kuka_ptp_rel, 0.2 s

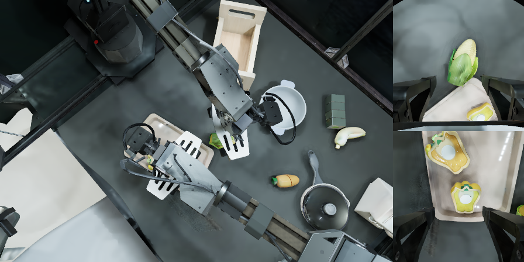R joints 12 44 -38 0 82 1, -121 69 64, 0 1 -100, 98 22 0, 62. L joints 3 17 9 -1 64 -60, 13 62 70, -1 -1 -100, -47 -88 1, 62. Camera -123 4 710, 15 17 -97, 73 -69 -1

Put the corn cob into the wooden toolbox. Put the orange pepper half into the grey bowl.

R: PTP_REL {A1 -0.37, A2 1.02, A3 2.47, A4 0.24, A5 -4.03, A6 -0.35}
R: GRIP(59.5)
L: PTP_REL {A1 -0.05, A2 2.46, A3 1.71, A4 0.01, A5 -4.31, A6 -0.08}
